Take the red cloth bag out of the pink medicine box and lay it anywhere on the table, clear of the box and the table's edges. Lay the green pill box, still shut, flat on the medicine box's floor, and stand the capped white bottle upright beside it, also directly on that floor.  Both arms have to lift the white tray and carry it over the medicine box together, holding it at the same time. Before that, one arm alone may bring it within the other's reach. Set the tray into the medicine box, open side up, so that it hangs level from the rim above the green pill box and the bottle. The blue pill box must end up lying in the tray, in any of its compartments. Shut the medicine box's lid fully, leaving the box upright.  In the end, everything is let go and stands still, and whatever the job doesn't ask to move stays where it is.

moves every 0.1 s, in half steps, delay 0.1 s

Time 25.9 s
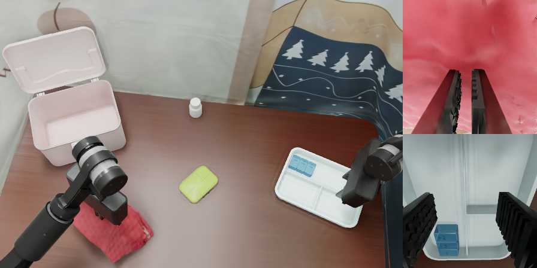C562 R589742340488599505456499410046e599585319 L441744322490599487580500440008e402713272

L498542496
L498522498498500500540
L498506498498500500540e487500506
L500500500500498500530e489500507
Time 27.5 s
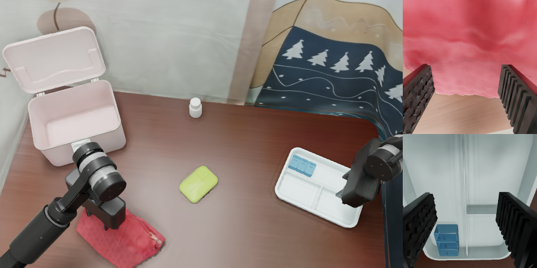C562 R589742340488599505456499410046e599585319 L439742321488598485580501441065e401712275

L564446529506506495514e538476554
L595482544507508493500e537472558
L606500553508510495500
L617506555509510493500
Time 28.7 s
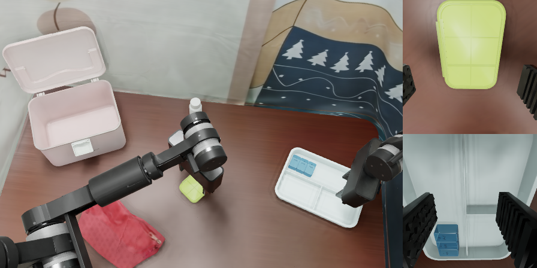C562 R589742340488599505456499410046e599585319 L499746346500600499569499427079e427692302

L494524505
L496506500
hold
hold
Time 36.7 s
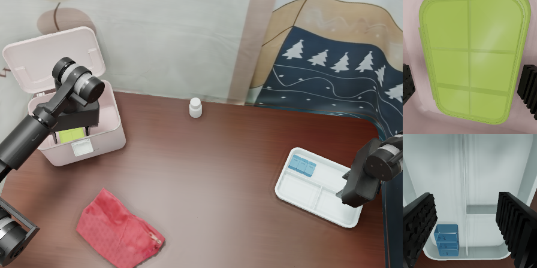C562 R589742340488599505456499410046e599585319 L411752380480598493592522532080e389694310

L507420505
L504392504
L503380506
L503376508
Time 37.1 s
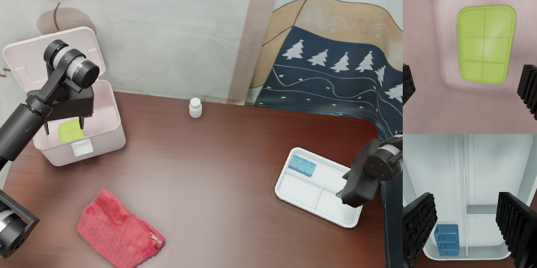C562 R589742340488599505456499410046e599585319 L410735380478597492592523532080e390691313

L513394509504502498484
L525416511506502497484
L558458516508506497494
L589494522511510495500
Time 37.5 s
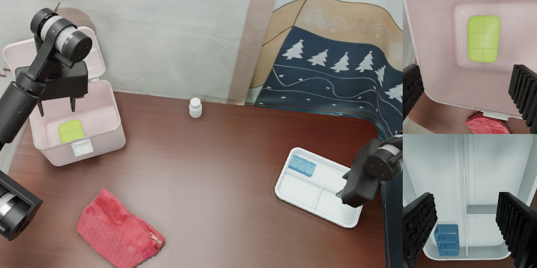C562 R589742340488599505456499410046e599585319 L416715383480598497593520531066e395685319

L609514522513510494500
L619524523515512494500
L623528521513514494500
L621528521513512494500
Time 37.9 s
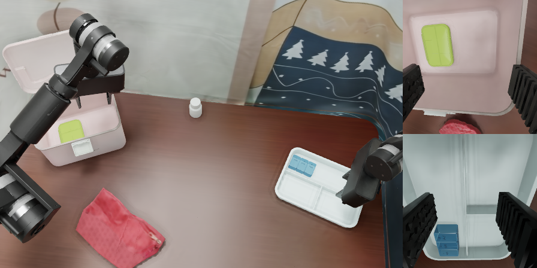C562 R589742340488599505456499410046e599585319 L440719388485598509596513524065e405683320

L621528523515512494500e539482508
L621528521513514494500e536476512
L615526523514514498500
L619524523516512496500
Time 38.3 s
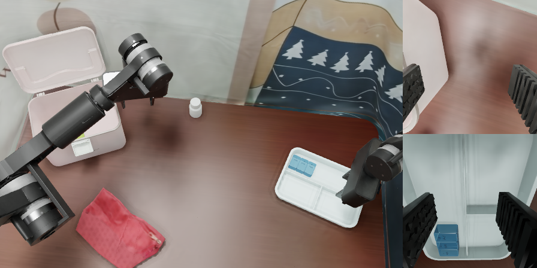C562 R589742340488599505456499410046e599585319 L465727393489597521598507516065e415680320

L623524521515512494500
L621526521513512494500e550456515
L599526519511510495500e538454520
L571524522512510499500
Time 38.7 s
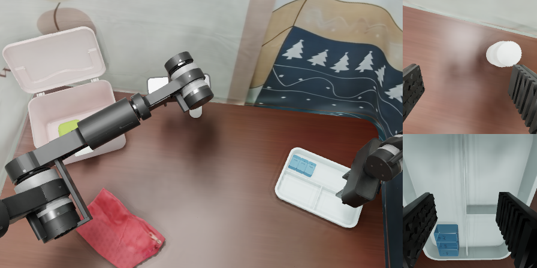C562 R589742340488599505456499410046e599585319 L490733398496595532600501509065e426674321

L540528514506504499500
L513530507
L502518504
L500504500e497492508
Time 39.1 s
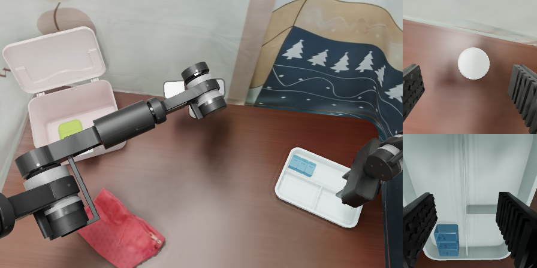C562 R589742340488599505456499410046e599585319 L495738400497594534600501507065e430670322

Le495492509
L496498504
hold
hold
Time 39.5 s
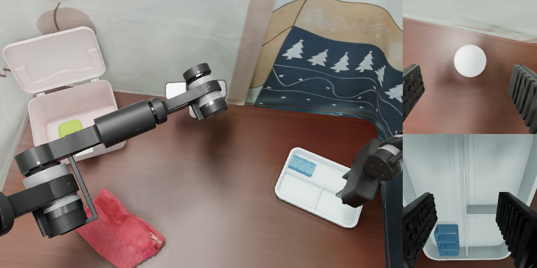C562 R589742340488599505456499410046e599585319 L496738400497594534600501507065e430669322

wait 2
L503516506500502500495
L503532512500500500495
L501540510
L499542510
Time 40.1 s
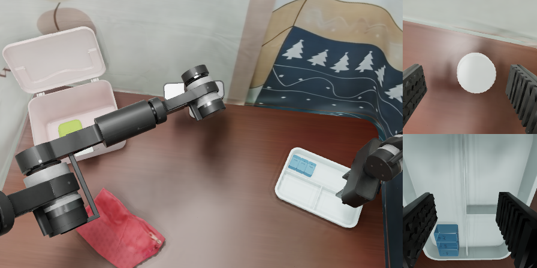C562 R589742340488599505456499410046e599585319 L495744402497594534600501507062e432668323

L499538510
L501534508
L498520504500500502460
L498502504500502502460
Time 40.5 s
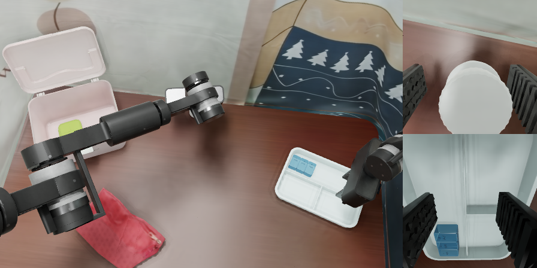C562 R589742340488599505456499410046e599585319 L495751404497594534600501507053e434665323

L500498502500500500460
L500498502500500500468
L500500500500500500468
L498500500500500500468
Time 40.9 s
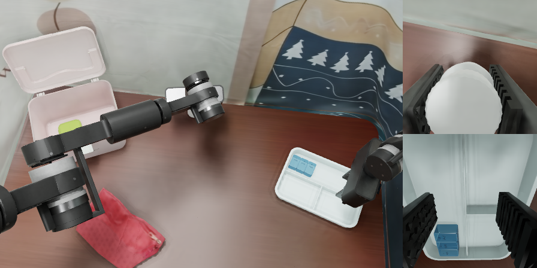C562 R589742340488599505456499410046e599585319 L495751404496594534600501507033e434663324

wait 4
L500474496
L499450490
L482422486
L470398483
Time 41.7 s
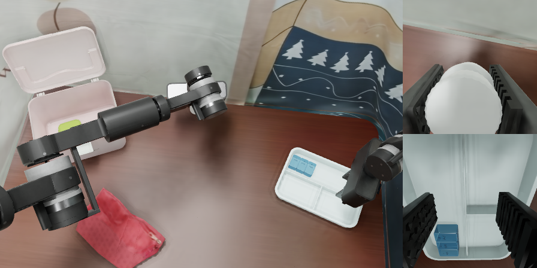C562 R589742340488599505456499410046e599585319 L496739402497594534600501506033e429666325

L442396486e428536508
L412406490e418540505
L408420488
L416420489
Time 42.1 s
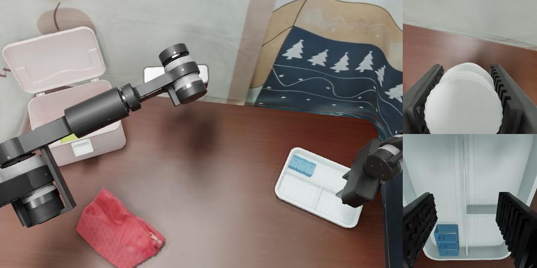C562 R589742340488599505456499410046e599585319 L481718399497594534600500507033e415671327

L435442495
L458462499
L482480498
L494496501
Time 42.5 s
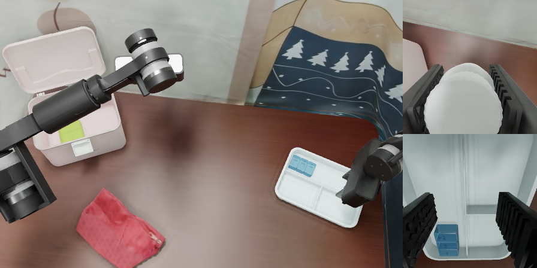C562 R589742340488599505456499410046e599585319 L471710397497594534600501507033e406672329

hold
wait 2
L484500498500498498490e491510495
L439502495495490494490e471536477
L382508489491482491490e451564457
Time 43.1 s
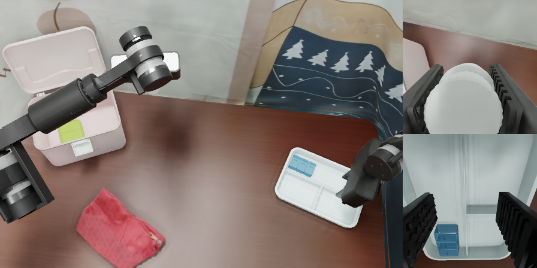C562 R589742340488599505456499410046e599585319 L466709397498594533600498510033e402676326

L337514480491474489490e435580439
L314520470493468491490e432578431
L327520465493470493490e440564434
L384514471496480496490e463540456
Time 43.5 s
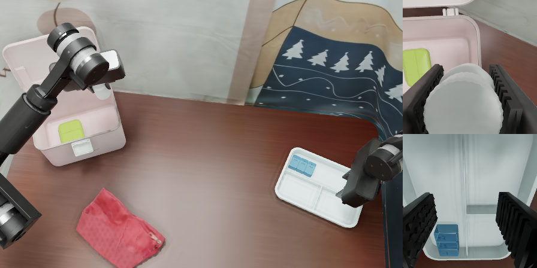C562 R589742340488599505456499410046e599585319 L430711392498596527595493529033e392688317

L454508487498492500490e486516479
L492504497
hold
hold
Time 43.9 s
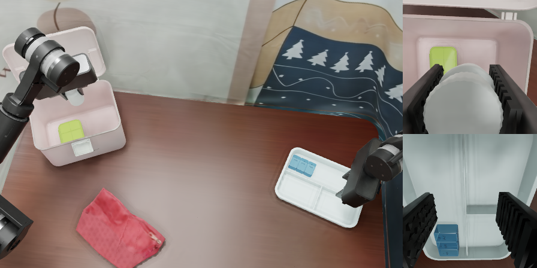C562 R589742340488599505456499410046e599585319 L422712390496596527594494534033e387692312

hold
L505508506500518500490
L509518511500534500490
L503548512504526502490
L497576510510514503490
L496606502510506503490
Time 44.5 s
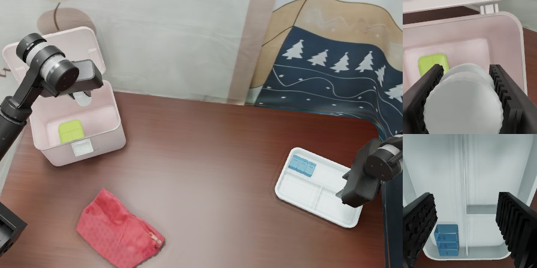C562 R589742340488599505456499410046e599585319 L426720393503595531599493514033e383695309

L494622501510500503490
L493604495
L495578491500500500490
L498552496
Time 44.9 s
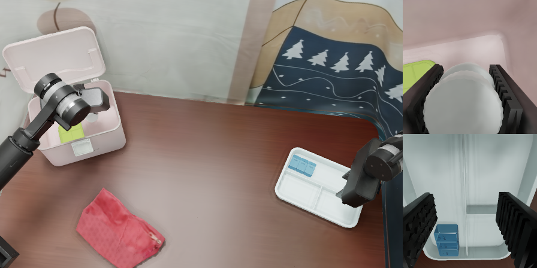C562 R589742340488599505456499410046e599585319 L425742393502593536599493512033e379701300

L497540494
L498534496
L498532498
L500518498500500502515
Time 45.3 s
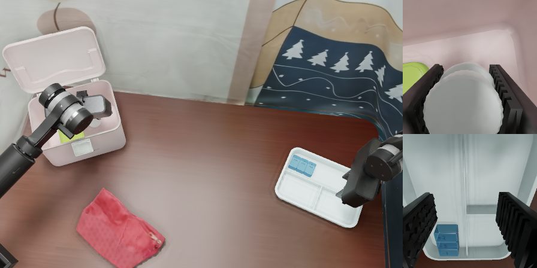C562 R589742340488599505456499410046e599585319 L425747394502593536599493512033e379702297

L500506498500500502515
L500502500498500500510
hold
hold
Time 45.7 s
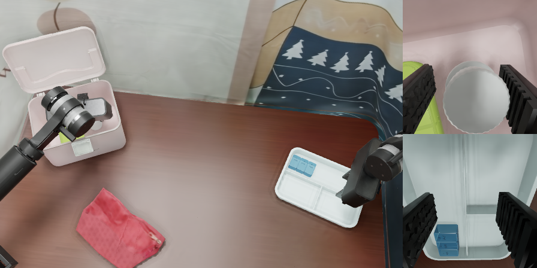C562 R589742340488599505456499410046e599585319 L425750393501593536599494512048e379702297

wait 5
L500476500
L498452498
L500414502
L504386502498500498500
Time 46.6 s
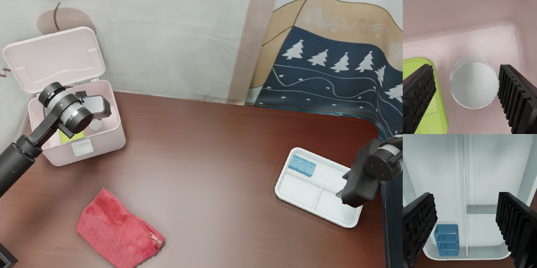C562 R589742340488599505456499410046e599585319 L424741392501594534599495513048e380700301

L506372501492500497500
L504372502488498497500
L502396502489478495533
L502420500493458491533
